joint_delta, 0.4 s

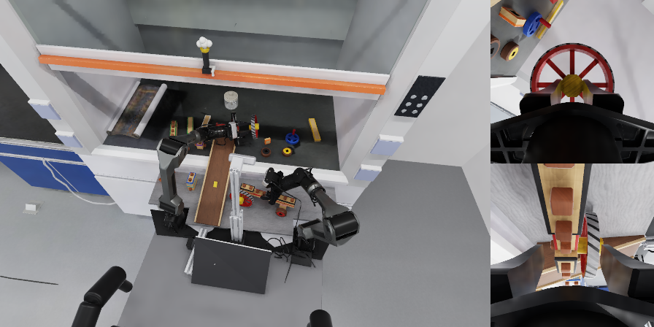R joints 29 63 -34 42 52 -75, 134 -92 66, 5 61 -79, -99 13 4, 57. L joints -12 106 -63 67 -57 7, 415 28 160, 44 -89 -8, 56 20 81, 28. Camera -461 -101 1108, 57 10 -82, 17 -98 1

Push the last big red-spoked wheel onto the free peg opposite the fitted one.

R502521505493477502501 L500500500500500500484
